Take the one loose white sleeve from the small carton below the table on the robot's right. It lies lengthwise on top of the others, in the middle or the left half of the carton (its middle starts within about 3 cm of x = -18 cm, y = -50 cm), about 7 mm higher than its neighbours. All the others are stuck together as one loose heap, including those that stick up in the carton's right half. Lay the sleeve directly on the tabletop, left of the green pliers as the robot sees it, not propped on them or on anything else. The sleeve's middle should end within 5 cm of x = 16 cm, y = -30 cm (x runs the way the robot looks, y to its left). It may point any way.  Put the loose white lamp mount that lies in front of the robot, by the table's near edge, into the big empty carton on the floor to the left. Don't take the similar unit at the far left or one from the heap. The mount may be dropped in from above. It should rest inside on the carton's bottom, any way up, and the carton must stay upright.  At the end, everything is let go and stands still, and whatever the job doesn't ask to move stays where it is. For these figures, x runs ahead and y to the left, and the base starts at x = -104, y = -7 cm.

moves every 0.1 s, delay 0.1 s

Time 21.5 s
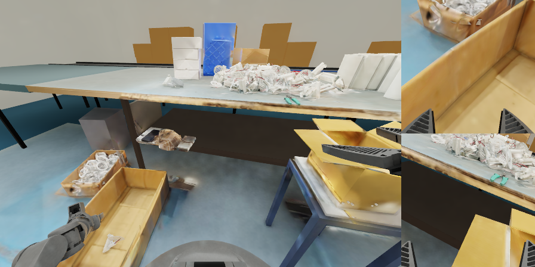C530 R590547326499536593595472512119e619565196 L367684356460571558582500557074e412599225 E500530

hold
hold
L507479494502502501500
L515457489503503502500
L523451483503505501500
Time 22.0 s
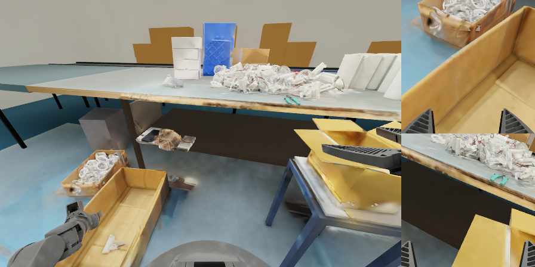C530 R590547326499536593595472512119e619565196 L367677355459569560583500556074e412598222 E500530

L525453482503505501500
L523453481503505502500
L524453482502505501500
L524453482502505501500
L524452483503505502500
